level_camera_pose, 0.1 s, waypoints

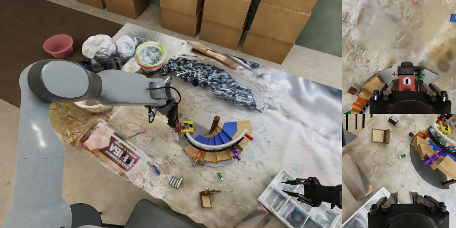R 419 780 168, -43 84 34, 5 -35 93, 28. L 32 853 463, 26 97 2, 0 -2 100, 34. Camera 949, 0 85 53, 100 0 0
R605695292457584534505465593028 L508713366526597502500498600034

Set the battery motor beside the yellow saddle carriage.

R605695292457584534504465594028 L508718365526596501499499600000
